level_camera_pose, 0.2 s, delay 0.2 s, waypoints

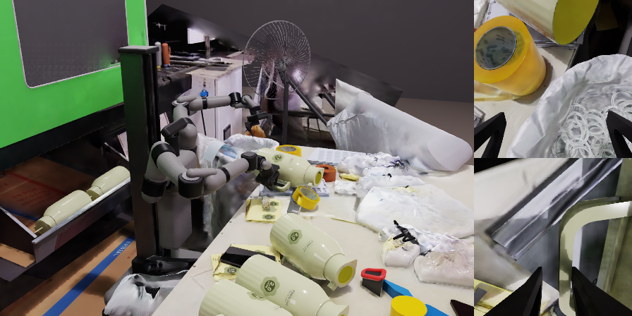R 151 789 1807, 30 86 42, 53 -51 68, 26. L 122 657 2162, 24 71 -66, -97 25 -8, 90. Base. Camera 830, 0 34 94, 100 0 0
R538697702530586542553449568026 L530664791524571434403525492090 B500500500

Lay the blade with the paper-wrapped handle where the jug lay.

R534686694530587539558451565060 L530664791524572434404525492089
